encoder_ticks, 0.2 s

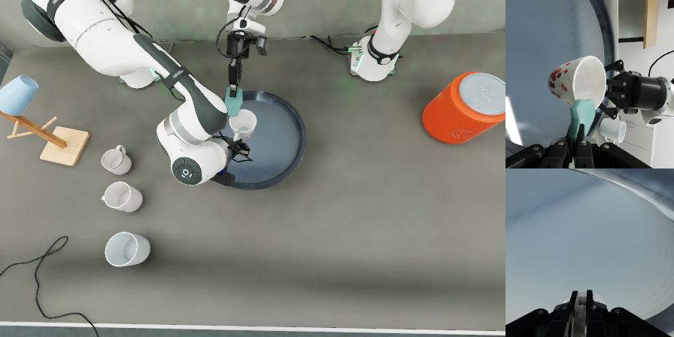R joints 22 40 17 -85 23 101 52, 414 -51 148, -58 22 -78, -38 -92 2, 13. L joints -59 14 -22 -121 80 122 144, 280 -60 236, 83 -15 -54, 54 -5 84, 7. Camera 799 40 936, -34 -5 -94, 0 100 -5
2298,2498,2237,1080,2306,3201,2641,13,1374,2203,1803,672,2964,3441,3685,7

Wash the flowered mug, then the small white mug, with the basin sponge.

2300,2500,2240,1074,2309,3208,2639,0,1388,2231,1817,721,2957,3450,3739,0
